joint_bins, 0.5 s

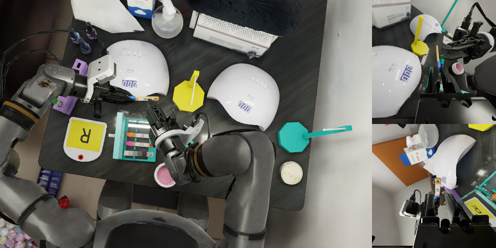R joints -115 -18 128 -30 -99 -17 70, 278 56 143, 74 55 -38, -48 4 -88, 20. L joints -62 73 -64 12 -73 26 -64, 286 105 143, 4 -88 -47, -85 -27 45, 5. Camera 146 30 859, 15 -9 -99, 17 -98 11

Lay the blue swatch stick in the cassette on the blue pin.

125 136 133 139 130 137 122 66 128 128 128 128 128 128 128 3
